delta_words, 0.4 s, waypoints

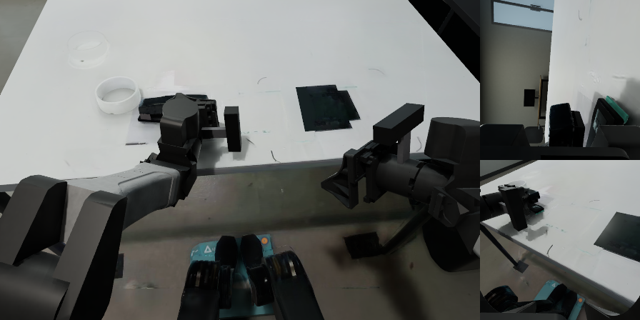R 199 474 312, -60 48 65, 77 11 63, 66. L -118 475 508, 7 19 98, 10 98 -19, 22. Camera 521, 3 80 59, 100 -3 0

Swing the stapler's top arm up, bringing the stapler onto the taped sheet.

R left 1 up 38 away 19 tipaway 10 ccw 1 tipleft 1 open 1 L left 7 down 5 near 5 tipnear 1 ccw 2 tipleft 1 close 22
